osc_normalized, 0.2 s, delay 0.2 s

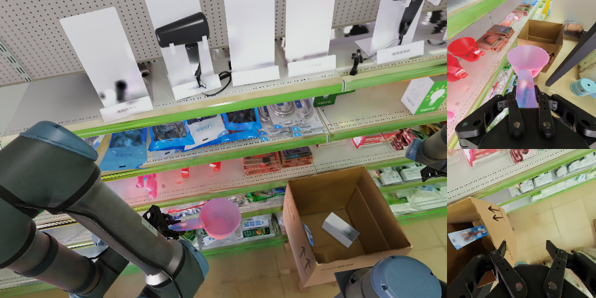R 376 -788 -129, 8 -3 -100, -34 -94 0, 87. L 344 262 -75, 23 -64 -73, -94 -34 -1, 43. Camera -84 46 914, 62 0 -79, -13 -99 -10

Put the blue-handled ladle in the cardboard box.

[0.000, 0.000, 0.000, 0.000, 0.000, 0.000, -0.99, -0.024, -0.370, -0.005, 0.035, 0.010, -0.039, 0.94]
